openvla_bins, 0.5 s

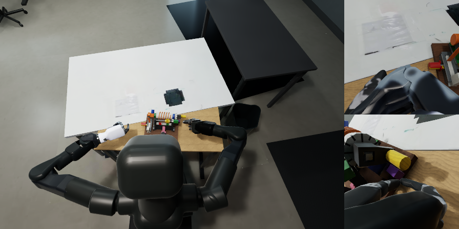R 80 48 1207, -80 -12 59, 60 -18 78, 0, tips -22 113 160, -22 136 176, -27 98 112, -46 102 113, -63 103 107. L -305 63 1062, 7 -29 95, 100 7 -5, 48, tips 47 102 159, 50 172 163, 42 111 103, 62 113 95, 77 117 89. Camera 1125, 2 -47 -88

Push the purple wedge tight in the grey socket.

119 128 137 128 128 128 1 128 128 128 128 128 128 128 128 128 128 128 128 128 128 128 128 128 128 128 128 128 182 128 128 128 128 128 128 128 128 128 128 128 128 128 128 128
